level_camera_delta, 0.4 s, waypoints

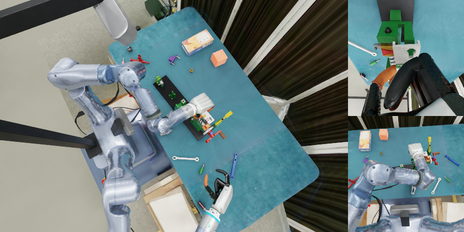R 157 750 -64, -41 0 91, 91 0 41, 40, tips -39 91 119, -59 124 141, -43 77 79, -57 76 66, -73 78 56. L 154 850 218, 31 87 -38, 79 -1 61, 35, tips 14 92 122, 35 128 142, 30 83 80, 44 81 69, 59 84 56. Camera 1051, 0 97 24, 100 0 0

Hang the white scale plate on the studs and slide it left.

R500500500499500500502t500500500i500499500 L499504499499501499465t500499501i500499500
